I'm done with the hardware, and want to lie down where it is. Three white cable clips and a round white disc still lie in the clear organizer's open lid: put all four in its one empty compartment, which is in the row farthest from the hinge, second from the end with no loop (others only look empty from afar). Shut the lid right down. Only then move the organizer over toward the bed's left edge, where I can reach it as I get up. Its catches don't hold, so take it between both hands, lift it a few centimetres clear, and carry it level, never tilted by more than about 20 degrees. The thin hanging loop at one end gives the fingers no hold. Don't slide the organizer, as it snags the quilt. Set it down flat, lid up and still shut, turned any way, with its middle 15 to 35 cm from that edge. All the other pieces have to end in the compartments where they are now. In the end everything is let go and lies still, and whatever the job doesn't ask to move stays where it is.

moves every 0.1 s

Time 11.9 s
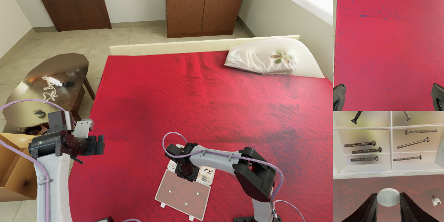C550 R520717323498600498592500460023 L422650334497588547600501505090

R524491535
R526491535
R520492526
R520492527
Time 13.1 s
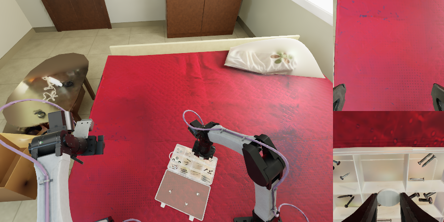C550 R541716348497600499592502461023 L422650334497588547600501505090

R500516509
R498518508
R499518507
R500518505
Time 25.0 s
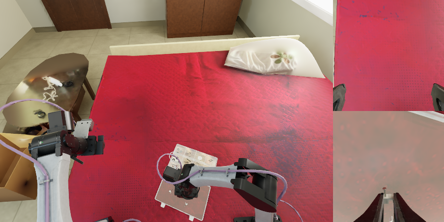C550 R517725305498600498599502488010 L422650334497588547600501505090

R501499499
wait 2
R500493500500500500500
R498487501500500501500
R499477501
R499467501
R499464501
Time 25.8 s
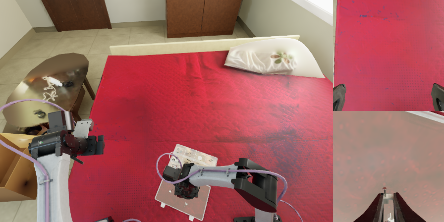C550 R518723305499600497599501488010 L422650334497588547600501505090

R499463502
R500470501
R501478501
R500482501
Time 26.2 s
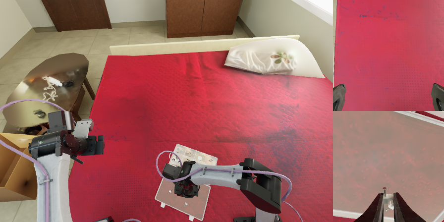C550 R518719305499600497599501488010 L422650334497588547600501505090

R499483501
R498483502
R498483502
R498484502
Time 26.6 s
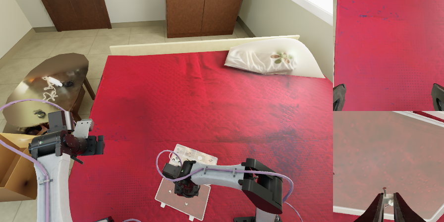C550 R517717305498600497599502488010 L422650334497588547600501505090

R498489501
R500495500
hold
hold
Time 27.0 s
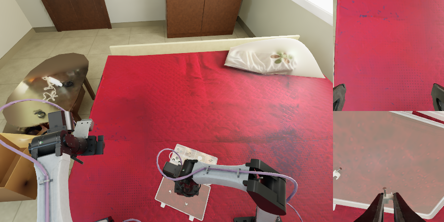C550 R517715305497600498599503488010 L422650334497588547600501505090

hold
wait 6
R504501507
R507501514
R515500526
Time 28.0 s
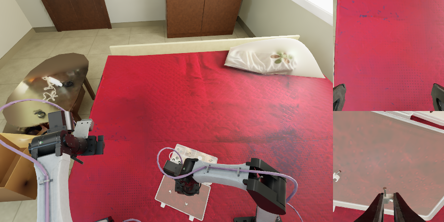C550 R518715307497600498599503488010 L422650334497588547600501505090

R520500535
R523499538
R523499538
R522498537500497500500
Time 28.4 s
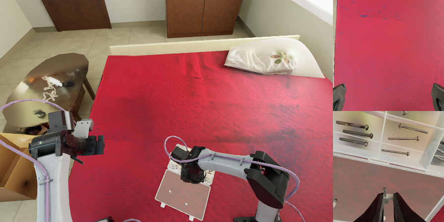C550 R525715319497600497599503485010 L422650334497588547600501505090

R522497538500496500500
R516498529500496500500
R516500528500496499500
R518503529499496498500
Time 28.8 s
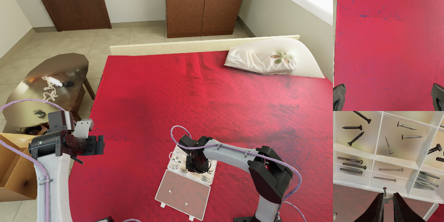C550 R531713330495600499599505487010 L422650334497588547600501505090

R522503535498497498500
R519504530498498498500
R519508528498498498500
R518512526498497498500
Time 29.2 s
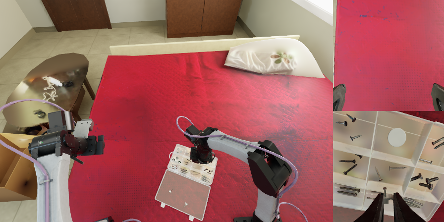C550 R537712340495600499599505486010 L422650334497588547600501505090

R518514527498497498500
R516512523498498498500
R509516515
R503519508
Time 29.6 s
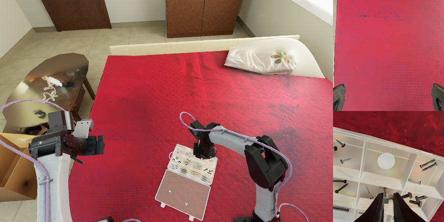C550 R541715346496600498599504488010 L422650334497588547600501505090

R501522505
R501523505
R502522504
R503520503
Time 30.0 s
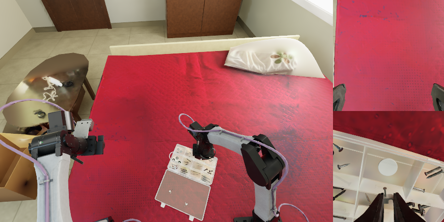C550 R540718347496600498599504489010 L422650334497588547600501505090

R503519504
R502518505
R501519505
R501518505
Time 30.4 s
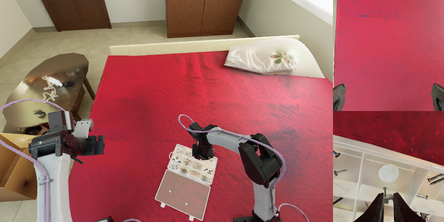C550 R540721348496600498599504489010 L422650334497588547600501505090

R501515504
R501512503
R501510502
R501510502
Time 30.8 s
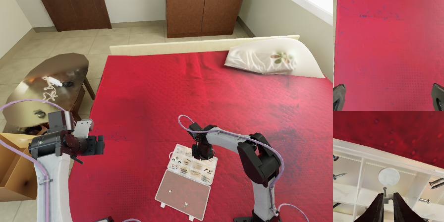C550 R540722349496600498599504489010 L422650334497588547600501505090

R501510502
R501508502
R501505501
R501502500
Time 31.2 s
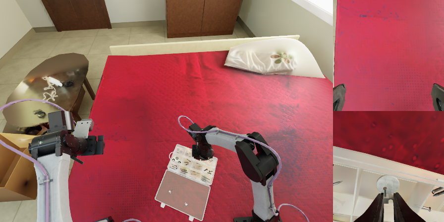C550 R541724349496600497599503489010 L422650334497588547600501505090

hold
hold
R500500500500500500508
R500500500500500500508
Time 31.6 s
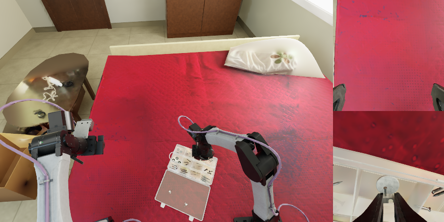C550 R541724349496600497599503488013 L422650334497588547600501505090

R500500499500500500506
hold
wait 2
R500492499
R500484499
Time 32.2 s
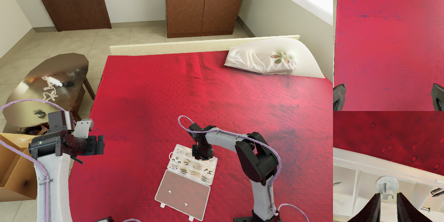C550 R541724349497600497599503488016 L422650334497588547600501505090

R500468499
R499451499
R494447495501493501500
R490449488501485501500
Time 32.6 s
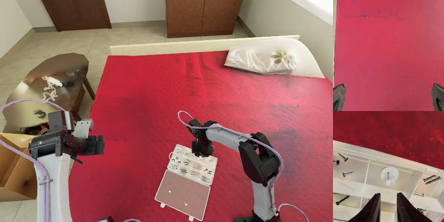C550 R540715350497600497600503491016 L422650334497588547600501505090

R488463481500479501500
R485477476499474500500
R484485477500472500500
R483486479501472500500
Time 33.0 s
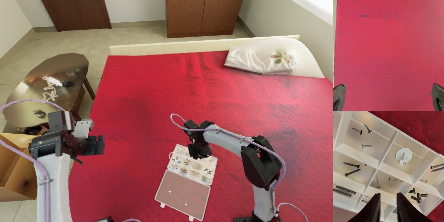C550 R535711344498600495599503515016 L422650334497588547600501505090

R484486480501472501500
R484486480501471501500
R485486480501471501505
R485486480502471502505
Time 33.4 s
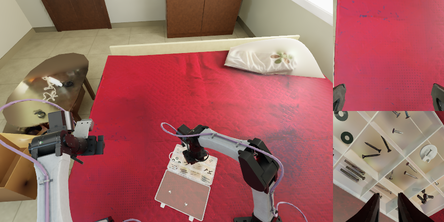C550 R529711338499600494591503542019 L422650334497588547600501505090

R484487480502471502500
R484487480502471502500
R484488481502471502500
R484488481501471502500
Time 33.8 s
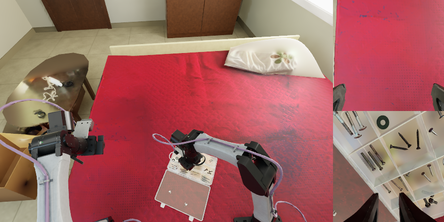C550 R524711332500600494575504566021 L422650334497588547600501505090

R484488482501471502500
R483488482501472502500
R482488482501471502505
R481488482501471502505
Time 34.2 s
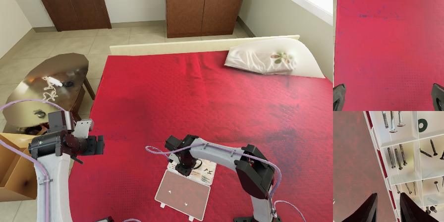C550 R519710326501600494554505584024 L422650334497588547600501505090

R481489483501471502500
R481490482501471501500
R482492482501471500500
R482494482500471500500
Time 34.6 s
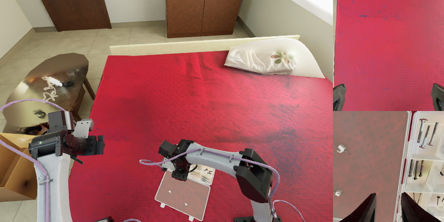C550 R512708321501600495528505596025 L422650334497588547600501505090

R483497482500471499500
R485498482500472499500
R484497482500472499500
R484496482500471499500
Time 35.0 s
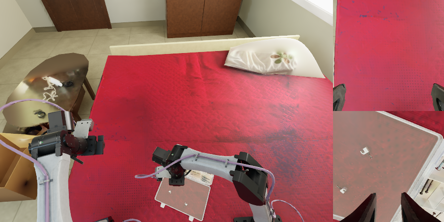C550 R507709315502600495500505600025 L422650334497588547600501505090

R483497482500471499505
R484498482500471499505
R488506484500475498500
R491510487500480498500
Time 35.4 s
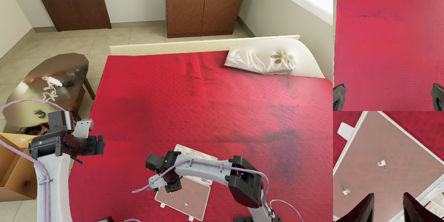C550 R502710310503600496474505596029 L422650334497588547600501505090

R494513491500484499500
R493512494500488500500
R494508497501491501500
R497509497500494500500
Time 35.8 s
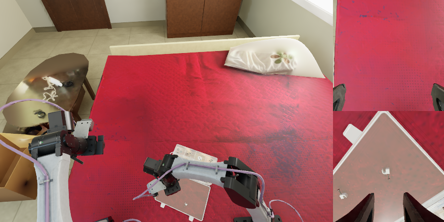C550 R500712309504600496463505593029 L422650334497588547600501505090

R499510498500497500500
R500512498
R501513497
R500512498
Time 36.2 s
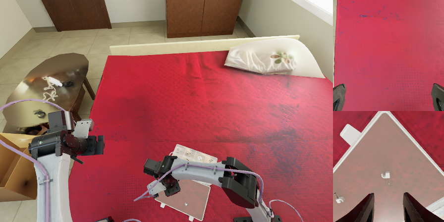C550 R500715309504600496462505592029 L422650334497588547600501505090

R500509498
R499506498
R500504498
R501504498
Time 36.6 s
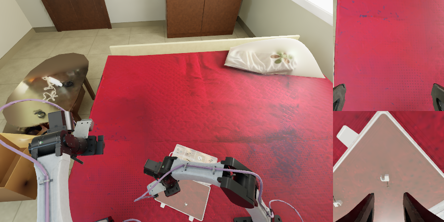C550 R500716309503600496462505592029 L422650334497588547600501505090

R501504497
R502503497
R501502498
R500501498
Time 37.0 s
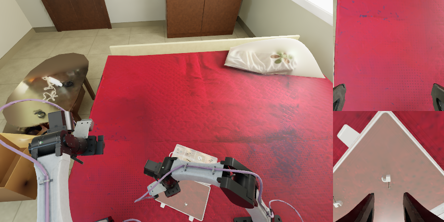C550 R500717308504600496462505592029 L422650334497588547600501505090

hold
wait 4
R501505499
R501511498
R501519497
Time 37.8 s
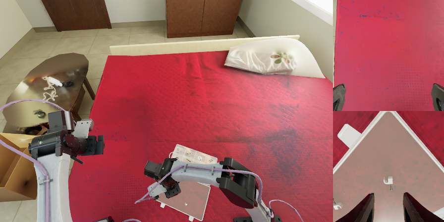C550 R501719308505600496461506592029 L422650334497588547600501505090

R499524497
R498520499
R496515501
R497508502501500501500
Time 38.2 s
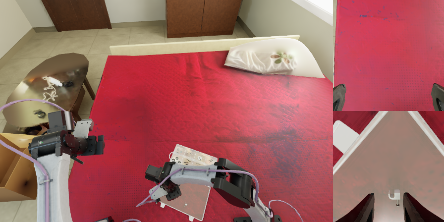C550 R502725307506600495461507592029 L422650334497588547600501505090

R498505501
R498505501
R498505501
R498505501
R498505501
R498505501
R498505501
R498505501
R498505501
R498505501
R498505501
R498505501500501501477
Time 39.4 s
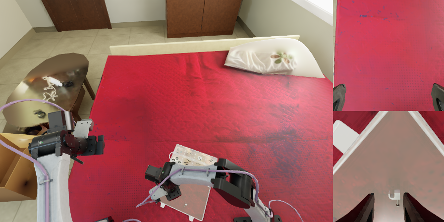C550 R501725307506600496460506592024 L422650334497588547600501505090

R498505501500501501477
R500505499499500500489
R502504498
R502504498
R502504498
R500498498
R499492499499500501500
R499481500
R498470500
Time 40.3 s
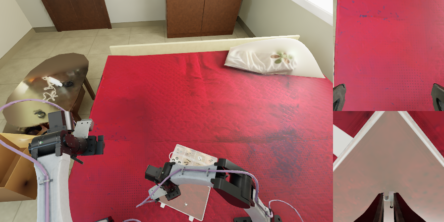C550 R501725307505600497460505592010 L422650334497588547600501505090

R498466500
R497463501
R499469501
R500473500
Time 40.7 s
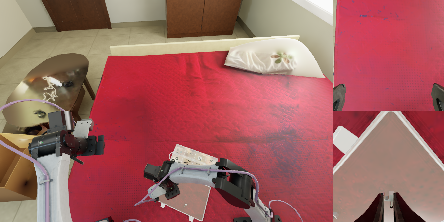C550 R500722307506600496460506592010 L422650334497588547600501505090

R499475500
R498475501
R497475501
R497475501501500503500
